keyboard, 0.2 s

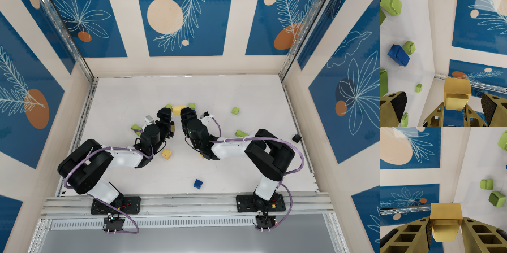R -28 763 536, -34 19 92, 9 98 -16, 32. L -83 780 522, 39 16 91, -5 -98 19, 84. Camera 939, 0 86 52, 100 0 0

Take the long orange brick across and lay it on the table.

R> x5 L> d4 f2 w7 x1
